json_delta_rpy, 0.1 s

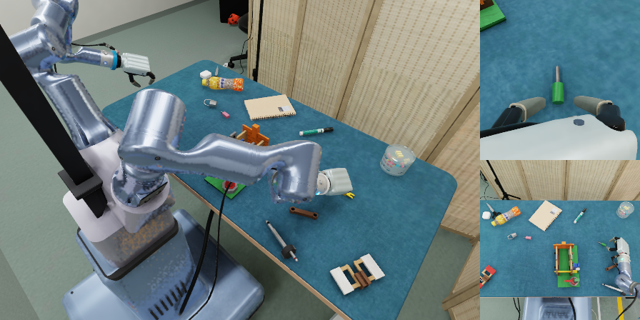R 499 -324 45, 35 56 -75, 85 -52 0, 34, tips -6 68 134, -4 125 141, -12 86 85, -30 85 81, -49 91 78. L 341 481 142, 11 13 -98, 89 -46 4, 33, tips -8 67 135, -6 123 142, 5 86 86, 23 87 81, 41 93 79. Camera -130 -521 780, 49 47 -73, 68 -73 0

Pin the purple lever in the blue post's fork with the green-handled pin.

{"right": {"position": {"x": 0.0, "y": 1.1, "z": -3.2}, "grip": 0.33}, "left": {"grip": 0.32}}
